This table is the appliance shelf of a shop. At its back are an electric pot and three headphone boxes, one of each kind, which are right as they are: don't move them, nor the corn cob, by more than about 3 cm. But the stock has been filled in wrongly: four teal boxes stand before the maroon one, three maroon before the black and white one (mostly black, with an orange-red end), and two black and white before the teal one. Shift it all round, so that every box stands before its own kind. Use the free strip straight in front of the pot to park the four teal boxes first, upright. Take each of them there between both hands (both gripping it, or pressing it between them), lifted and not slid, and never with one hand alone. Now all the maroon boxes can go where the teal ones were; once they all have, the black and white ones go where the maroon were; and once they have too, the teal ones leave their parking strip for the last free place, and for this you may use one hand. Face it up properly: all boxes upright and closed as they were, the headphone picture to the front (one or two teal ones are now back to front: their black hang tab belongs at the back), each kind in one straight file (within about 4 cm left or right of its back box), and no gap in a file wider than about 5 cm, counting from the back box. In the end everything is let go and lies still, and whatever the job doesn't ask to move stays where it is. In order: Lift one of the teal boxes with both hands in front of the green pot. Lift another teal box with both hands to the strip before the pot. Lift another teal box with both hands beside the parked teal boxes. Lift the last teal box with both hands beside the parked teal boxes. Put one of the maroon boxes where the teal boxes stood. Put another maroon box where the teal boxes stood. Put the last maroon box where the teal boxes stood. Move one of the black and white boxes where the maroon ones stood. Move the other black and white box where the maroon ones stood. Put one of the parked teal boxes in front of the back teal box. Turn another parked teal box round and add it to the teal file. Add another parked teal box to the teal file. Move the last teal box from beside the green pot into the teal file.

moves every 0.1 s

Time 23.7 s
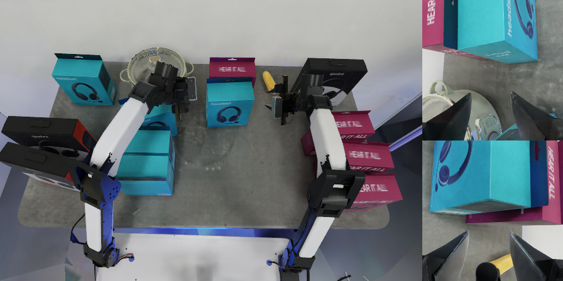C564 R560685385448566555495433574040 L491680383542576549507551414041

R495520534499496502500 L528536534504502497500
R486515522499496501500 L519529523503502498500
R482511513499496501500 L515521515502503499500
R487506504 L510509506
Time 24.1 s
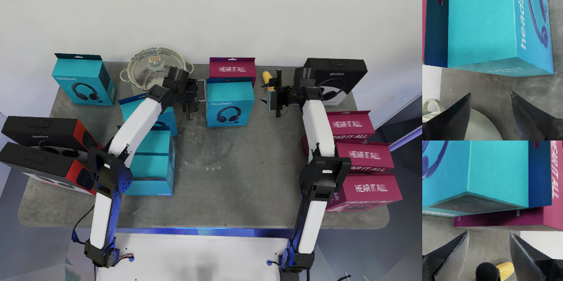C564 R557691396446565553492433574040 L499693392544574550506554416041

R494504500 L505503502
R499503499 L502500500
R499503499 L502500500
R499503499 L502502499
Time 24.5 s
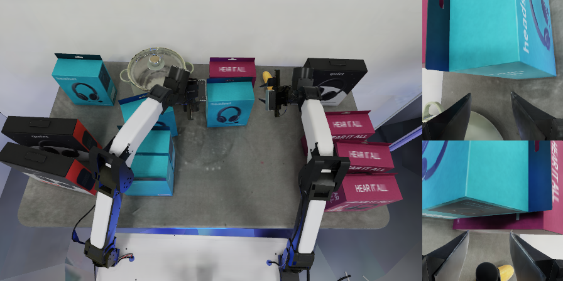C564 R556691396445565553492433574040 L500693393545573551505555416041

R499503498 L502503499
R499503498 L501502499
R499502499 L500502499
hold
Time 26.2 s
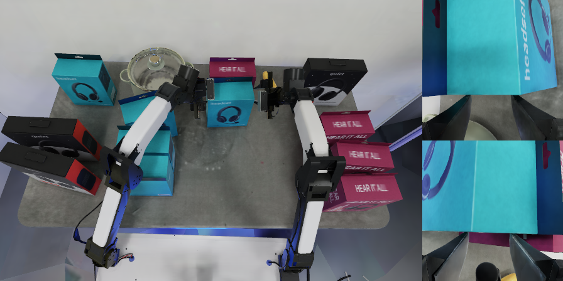C564 R550693395446567551493436577040 L506693394544575549504554416041

R468466471502490508500 L535469469501509492500
R470474453503490509500 L536474455502509492500
R473478436503491508500 L536477438502508493500
R475472431505491509500 L535473432504507492500
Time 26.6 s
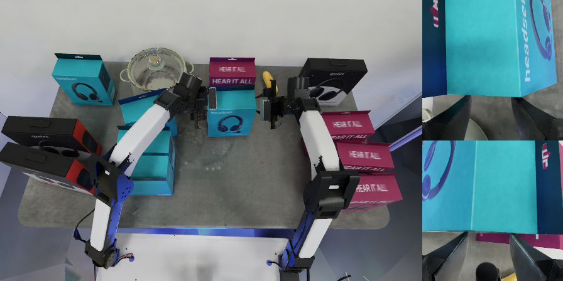C564 R551688378447568550494438578040 L507689378541577548503552415041

R476473426505491509500 L533473427503506492500
R476476426504491509500 L532476427503506492500
R476479425503491508500 L529480426502506492500
R477480425503491508500 L527480427502505492500
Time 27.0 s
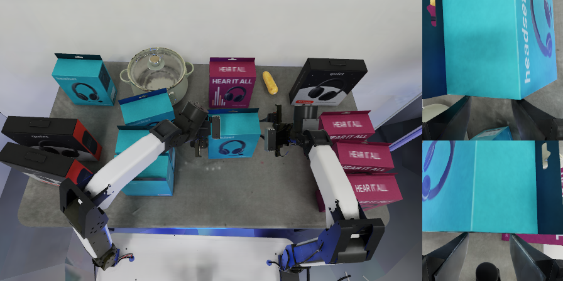C564 R551685355448568551494437578040 L508686355537578550502553415041

R477481424503492509500 L525481427501505491500
R476483423502492509500 L522483427500505491500
R474485423502493509500 L518485426499504492500
R473487425502493508500 L514486427499503492500
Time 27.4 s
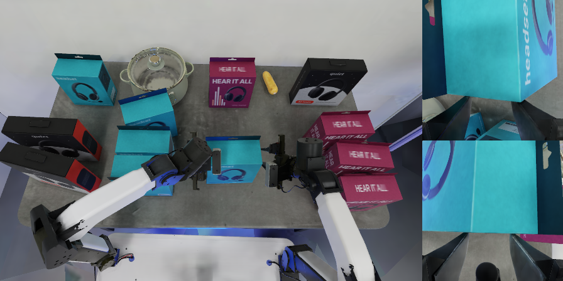C564 R550683325450568553495436577040 L506684326533580551500554416041

R469487428502494508500 L507488429499503492500
R465487432502495509500 L501490431499502491500
R456486441502496510500 L493491439499502491500
R449484449502497511500 L486492447498502491500
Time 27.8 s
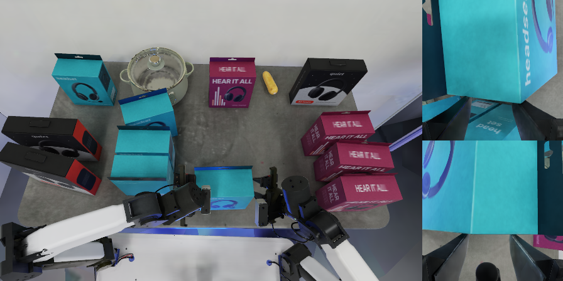C564 R541683301452569554494435576040 L497684302530580552499554416041

R439483459502498512500 L476492458498502492500
R432482464501498513500 L470493464498502492500
R422481473501497515500 L461495474498502492500
R414480478500497516500 L455496481499502492500
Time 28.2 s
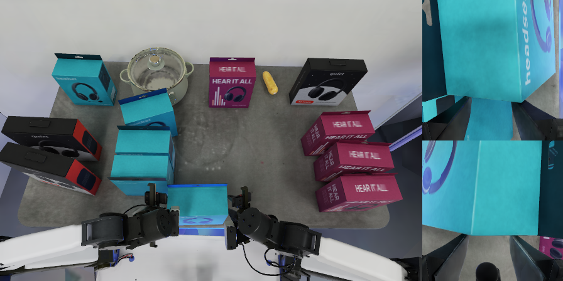C564 R521686289454569555492435575040 L477685290528582551497553415041

R410480485500497516500 L454497487498505493500
R409480488499497516500 L455498491498507493500
R410481491500497516500 L459498494499509492500
R411482492500497515500 L461499496500511490500
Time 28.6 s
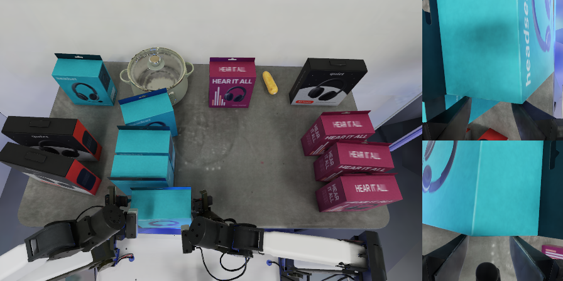C564 R494689288454569556492435575040 L451688288524584549498551414041

R421481493500497515500 L474497498502511489500
R448478493499497515500 L500491499506515488500
R453478493499496515500 L509489502509517488500
R461477493499496514500 L514487503510516487500
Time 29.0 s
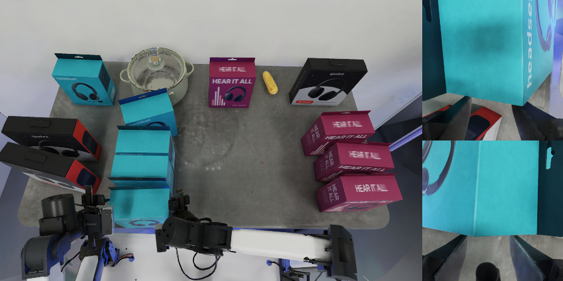C564 R481690288454569556493434575040 L437690289522585548502549413041

R467485492499496514500 L517495503509513488500
R472490491499496514500 L519503504508509490500
R474496491499496513500 L520509501506506489500
R477497491499496513500 L522508500505506488500
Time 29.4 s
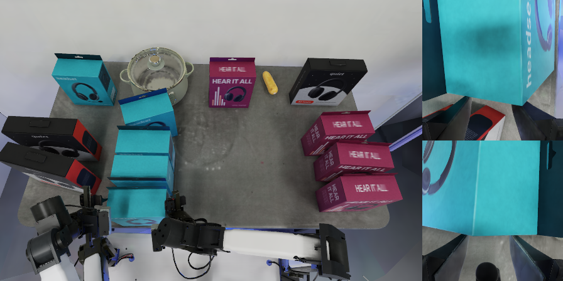C564 R479693289454567558495433574040 L435694290522583552499553415041

R478491490498495513500 L524502499504506488500
R478489487497494512500 L524500496502506488500
R478489487496493511500 L524499494500506487500
R479489487496493510500 L524499494500506487500
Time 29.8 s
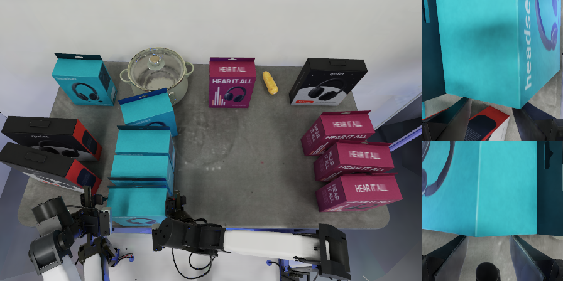C564 R479693289453566559497432573040 L435694291522581554498555417041

R479489487496493510500 L524498494500506487500
R479489487496493510500 L524498494500506488500
R479489487496493510500 L524498494500506488500
R479489487496493510500 L523499494500505487500
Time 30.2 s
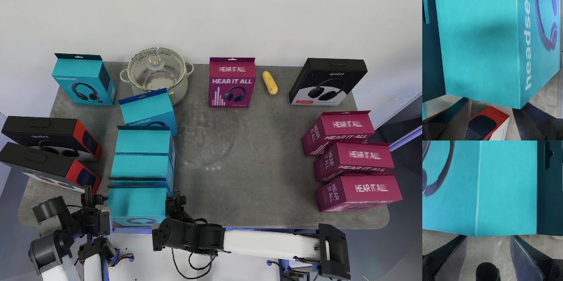C564 R479693289453566559497432573040 L435694291522582553498555417041

R479489486496493510500 L523498494500505487500
R479489486496493510500 L524498494500506488500
R479489487496493510500 L524498494500506488500
R479489487496493510500 L523498494500506488500
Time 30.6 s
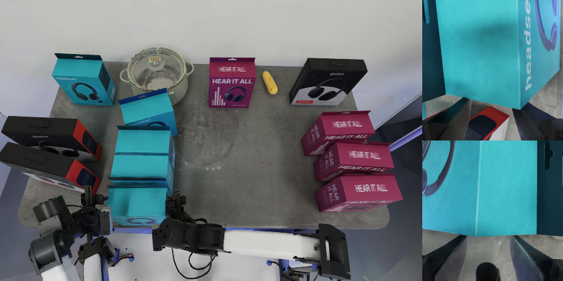C564 R479693289453566559497432573040 L435694291522582553498555417041

R479489486496493510500 L523498494500506487500
R479489486496493510500 L524498494500506487500
R479489487496493510500 L524498494501506488500
R479489487496493510500 L523498494501506488500
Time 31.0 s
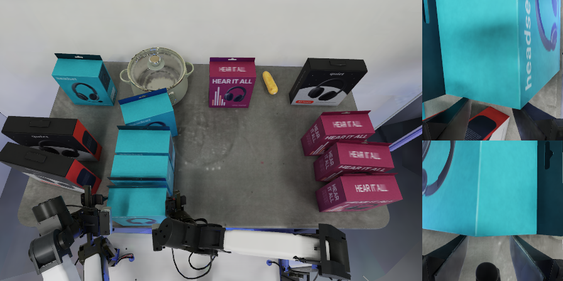C564 R479693289453566559497432573040 L435694291523582553498555417041

R479489486496493510500 L523498494500505488500
R479489486496493510500 L524498494500506488500
R479489487496493511500 L523498494500506488500
R479489487496493510500 L523498493500505487500
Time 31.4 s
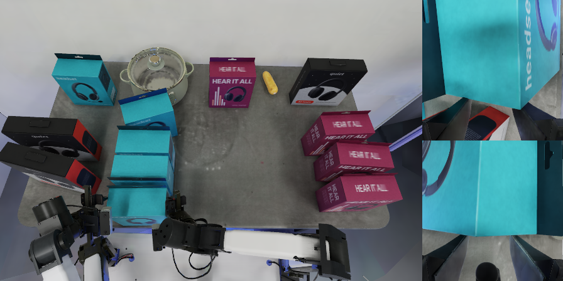C564 R479693289453566559497432573040 L435694291522582553498555417041

R479489487496493510500 L524498494500505487500
R479489487496493510500 L524498494500506488500
R479489487496493510500 L524498494501506488500
R479489487496493510500 L524498494501506488500
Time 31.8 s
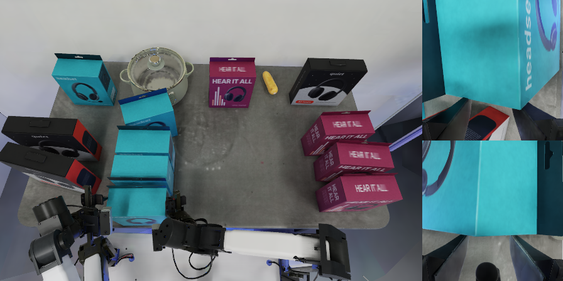C564 R479693289453566559497432573040 L435694291522582553498555417041

R479489487496494510500 L524498494500506487500
R479489487496494510500 L524498494500506487500
R479489487496494510500 L524498494500506487500
R479489487496494510500 L524498494500506487500
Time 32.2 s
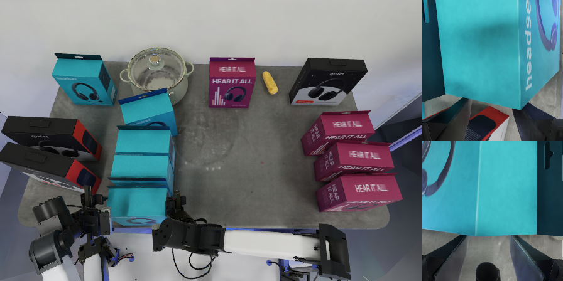C564 R479693289453566559497432573040 L435694291522582553498555417041

R479489487496493510500 L524498494500506487500
R493491490497495507500 L511498493501506491500
R508493494498497505500 L498499493501507495500
R528496500497504503540 L480496496500499499540
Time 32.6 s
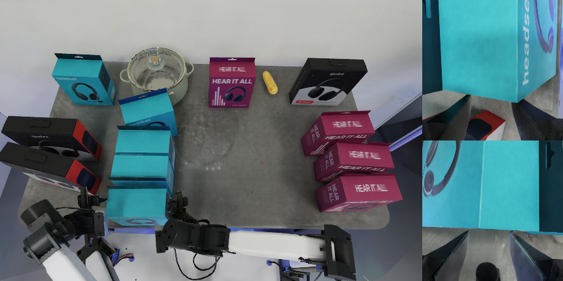C564 R481693288450566556497434575047 L433694290527581553502554416047

R546498510499512500540 L462493500500491504540
R561499517495527504533 L463478510501477501533
R569498519490538509514 L471464518503468496514
R570496518487545514505 L478457527506456490505
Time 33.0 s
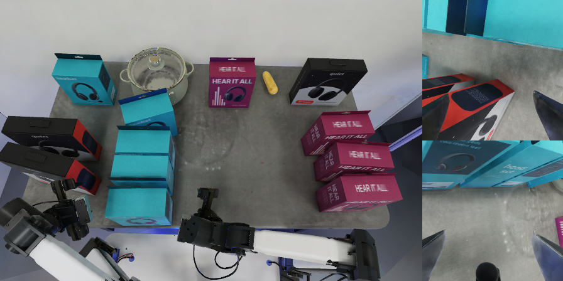C564 R499694292463570562519441578086 L421687295514580559519556419086

R568497517486547517500 L481459531509449486500
R566497515486548518500 L482466534511445483500
R564496514487548518500 L480472536513443481500
R562496511487548517500 L482480536515444481500
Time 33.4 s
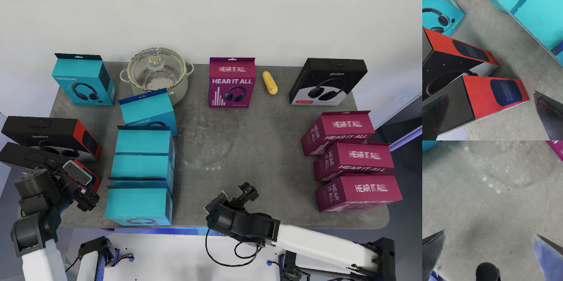C564 R527693298490578562577467555087 L414675310487573567572553456087

R560496509487547517500 L485484535516445482500
R559495508488547517500 L490487534517447484500
R558495506488547517500 L493489534518448486500
R557495505489547516500 L494491532518449488500
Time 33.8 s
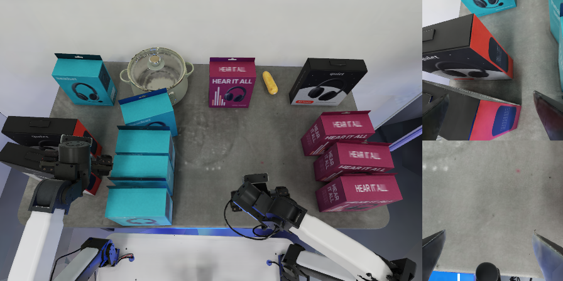C564 R549692301507588548600492502087 L412673323460569560591540514087

R555495504489546515500 L495493531519450489500
R555495503489546514500 L495496529519450491500
R554495502490546514500 L496498527519451492500
R554495501490545513500 L494501525519452493500
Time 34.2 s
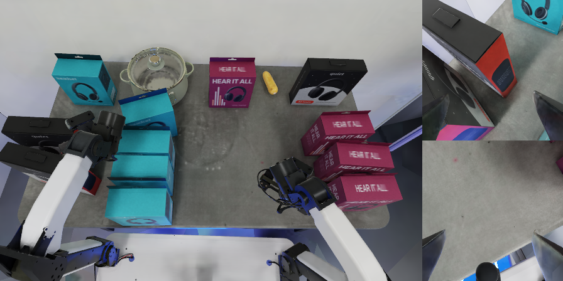C564 R570691303512596527582506442087 L412674335437566541569523569087

R554496501490545513500 L492503523519453494500
R556496500490545512500 L487505520516458495500
R558497500489544512500 L482505517513463497500
R557498500491538510500 L479503512508472499500
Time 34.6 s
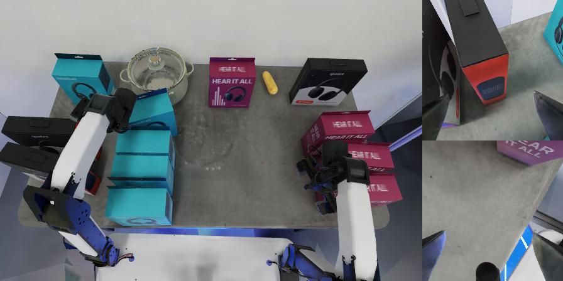C564 R592690304504600507532506405087 L409678344427566518528505596087

R554500499492531508500 L478504508504479500500
R542500498495520504500 L486500502502489500500
R531501498497511501500 L493497499501496501500
R516499497498504499500 L497495498
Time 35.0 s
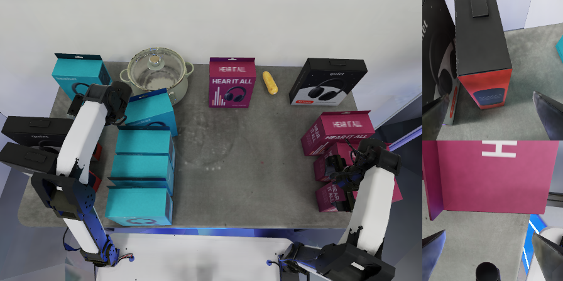C564 R607691304498600501505501400087 L405680346427567510515502599087

R507498497 L496495498
R503498497 L496495498
R503498497 L496495498
R503499497 L497495498
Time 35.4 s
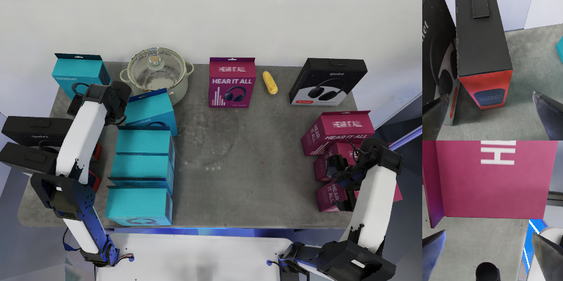C564 R608691304497600501504501400087 L405680345427567510515502599087

R503498497 L497496499
R503499497 L498497499
R502499497
R501499498
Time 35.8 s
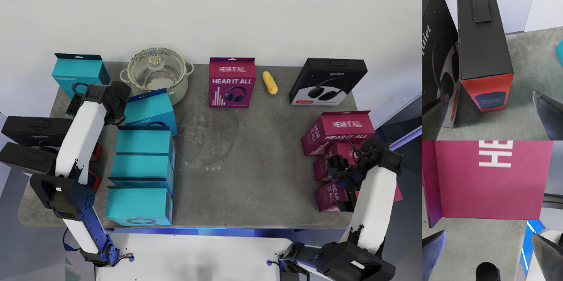C564 R608690304499600500505500400087 L404679345426566510515502599087

hold
hold
hold
R506501501500499500500
R513501502
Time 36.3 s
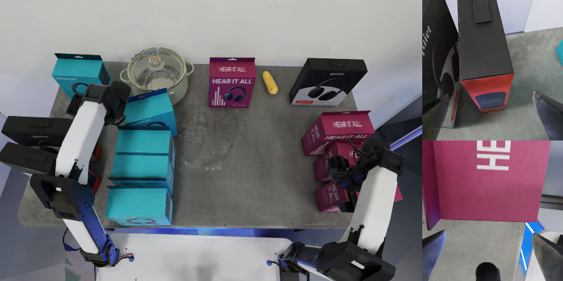C564 R609690303499600500505500400087 L404679345426566510515502599087

R518501503
R520500503
R521500503
R523501504
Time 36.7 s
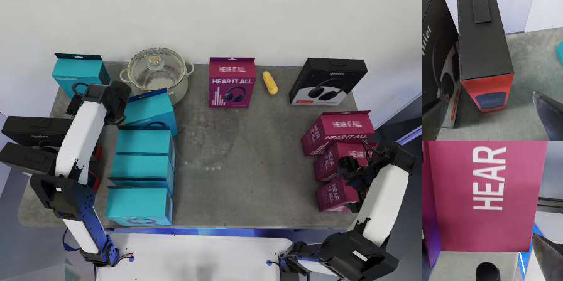C564 R617691303499600499505499400087 L404679345426566510515502599087

R529501505
R534500505
R533503505
R529506505
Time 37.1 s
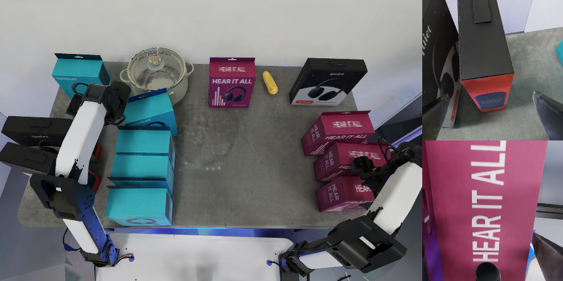C564 R629691304499600499505499400087 L404679345426566510515502599087

R522510505499499500500
R518512505
R510508504
R505503503
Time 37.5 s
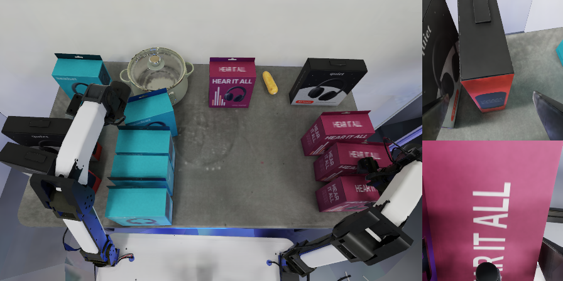C564 R635695305499600498506498400087 L404679345426566510515502599087

R501501502500500501460
R500500501500500501460
R499490498499501501460
R497479497499501501460
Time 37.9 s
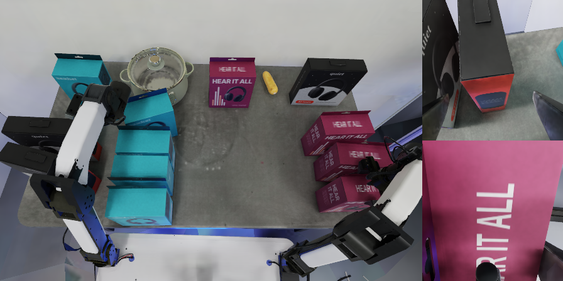C564 R634693305498600497506497400078 L404679345426566510515502599087

R479475494499504501460
R462479492500506500490
R442487496500507502490
R433493502501509502490
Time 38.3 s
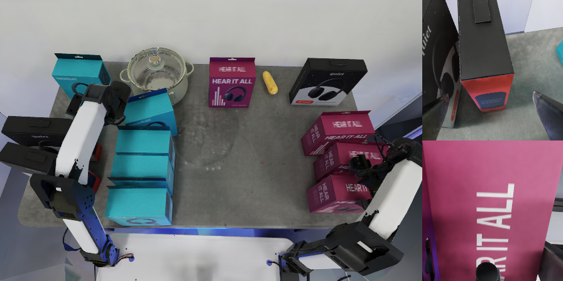C564 R619686303498600496501496400078 L404679345426566510515502599087

R429498508501509503490
R429498510502509503490
R431498514502507503490
R432497518502506502490
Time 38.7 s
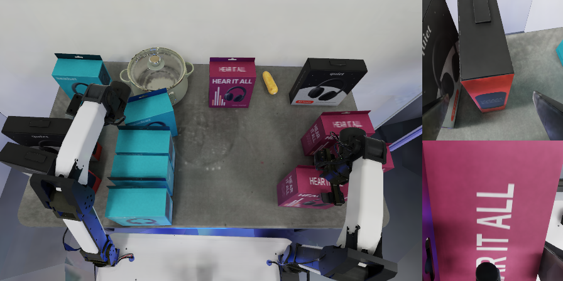C564 R592686307496600497498497400078 L404679345426566510515502599087

R434496524502504502490
R435495529503503502490
R436495533503502502490
R437495534503502501490
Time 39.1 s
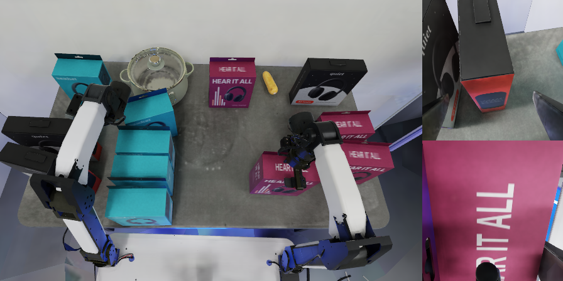C564 R567685318495600499499499400078 L404679345426566510515502599087

R438497534503501500490
R439497534504501500490
R441501533504500499490
R443504532503500499490
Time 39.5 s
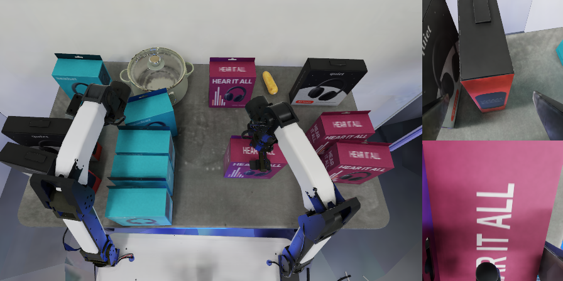C564 R543685331496600503502503400078 L404679345426566510515502599087

R455511525501500498490
R467515518499500498490
R483517510497501497490
R493517504497501497490
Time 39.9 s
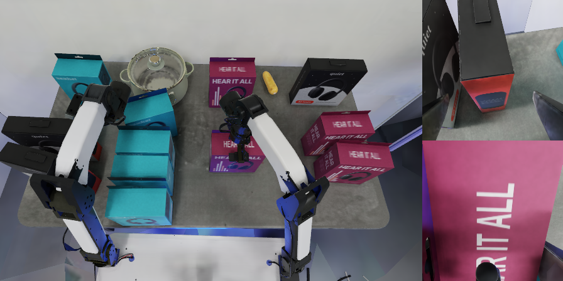C564 R531691338498600501503501400078 L404679345426566510515502599087

R500515500497501497490
R501514500497500497490
R499510501
R499505501
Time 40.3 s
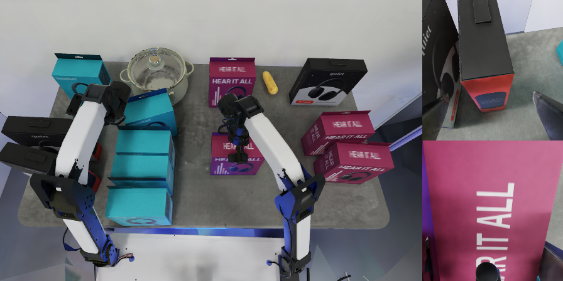C564 R532694338501600498503498400078 L404679345426566510515502599087

R499504500
R499504500
R498504501
R497503500
R498503500
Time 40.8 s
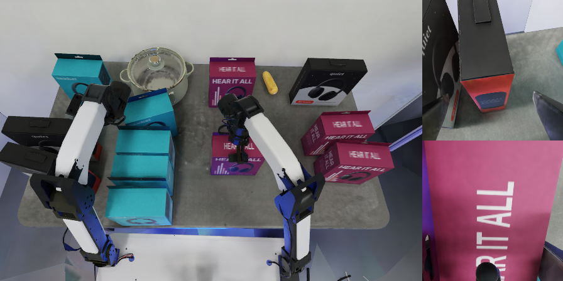C564 R532694338502600498503498400078 L404679345426566510515502599087

R497503500
R497503499
R497502499499500501514
R497502499499500501511
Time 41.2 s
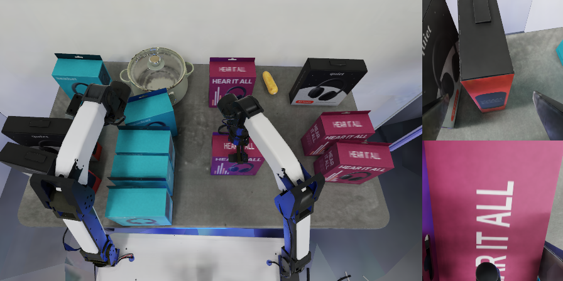C564 R532694338502600498503498400078 L404679345426566510515502599087

R496490498498500508509
R500474498499501514500
R501459501501501521500
R501452502502501524500
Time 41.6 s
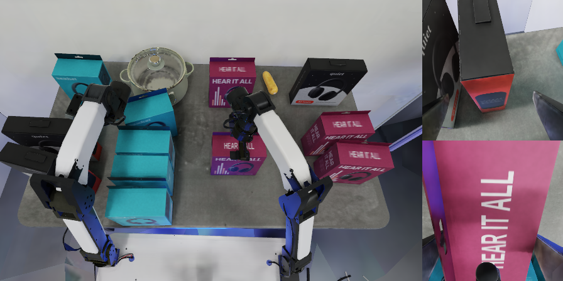C564 R530687339481598498501498400087 L404679345426566510515502599087

R504454504504501521500
R508458506505501518500
R529470506507501510500
R547480505508501503500
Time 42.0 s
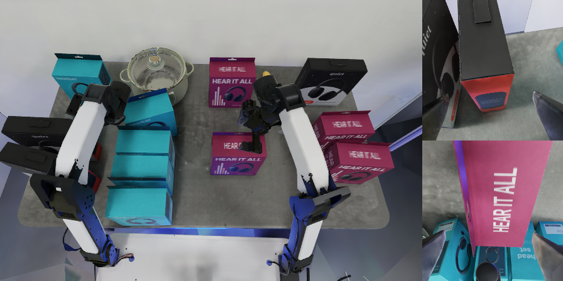C564 R537675341463593505498504400087 L404679345426566510515502599087

R564492504508501495500
R570501501506501490500
R573510497503500487500
R573514493501499486500
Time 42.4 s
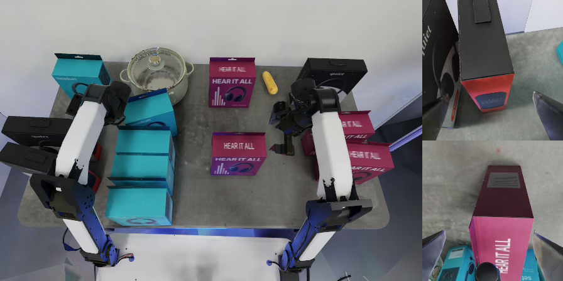C564 R562677341473596509496508400087 L404679345426566510515502599087

R572517491499499486500
R572518490499499485500
R571518490498499486500
R570517491497499486500
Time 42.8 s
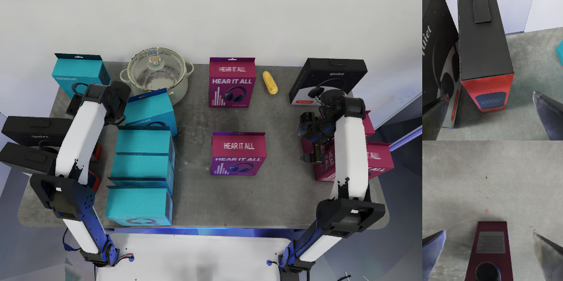C564 R585684337486599505496504400087 L404679345426566510515502599087

R563514492497499488500
R558513494497499490500
R544509496498499494500
R533505497499499495500
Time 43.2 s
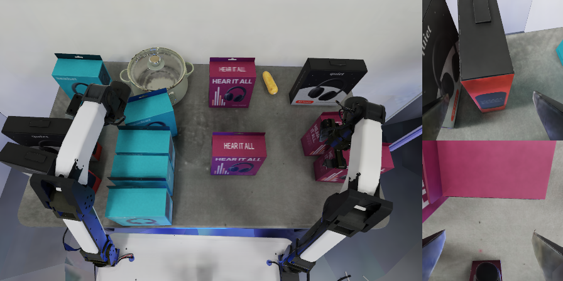C564 R607690335497600500495500400087 L404679345426566510515502599087

R517501498500499497500
R508497499
R504497499
R504497499
R504497499
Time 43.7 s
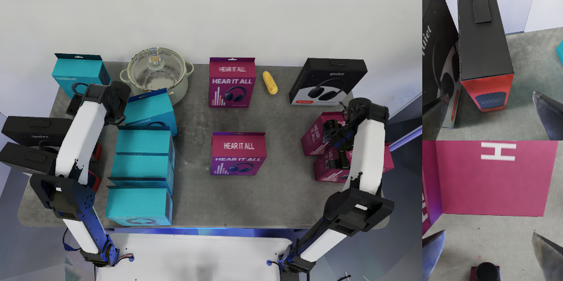C564 R609691335498600500496500400087 L404679345426566510515502599087

R503497499
R503497499
R502497499
R501497499
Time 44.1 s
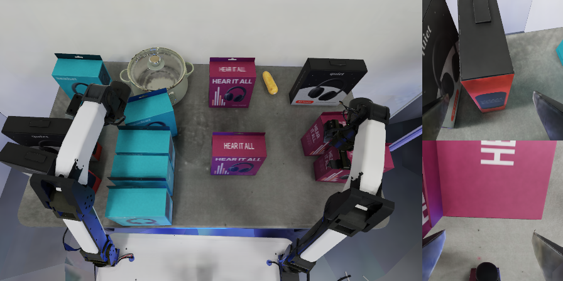C564 R610691335499600500496500400087 L404679345426566510515502599087

hold
hold
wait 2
R506501499
R513501498
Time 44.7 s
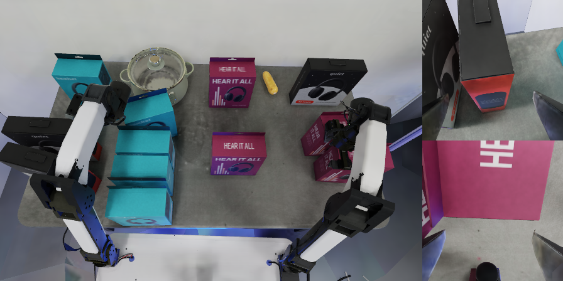C564 R611690334500600501496501400087 L404679345426566510515502599087

R518502498
R519503499499499501500
R520503500
R521503500
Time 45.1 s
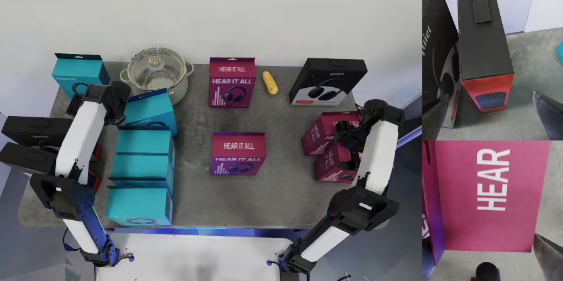C564 R620690334500600500496500400087 L404679345426566510515502599087

R527503499
R532503499
R531506499
R527508500498499501500
